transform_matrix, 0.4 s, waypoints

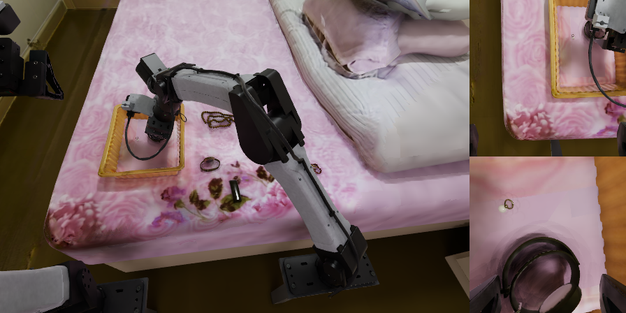R 450 141 46, 30 38 -88, 95 -19 24, 70. L 273 288 313, 46 -2 -89, -2 -100 2, 98. Camera -68 14 569, 59 -14 -80, -14 -99 7
right matrix: 0.075 0.952 0.295 0.450 0.906 -0.189 0.379 0.141 0.417 0.239 -0.877 0.046; gripper: 0.070
left matrix: 0.889 -0.016 0.457 0.273 -0.006 -1.000 -0.023 0.288 0.457 0.017 -0.889 0.313; gripper: 0.098

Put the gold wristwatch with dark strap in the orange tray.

right matrix: 0.045 0.971 0.233 0.420 0.931 -0.125 0.344 0.106 0.363 0.202 -0.910 0.103; gripper: 0.071
left matrix: 0.889 -0.016 0.457 0.273 -0.006 -1.000 -0.023 0.288 0.457 0.018 -0.889 0.313
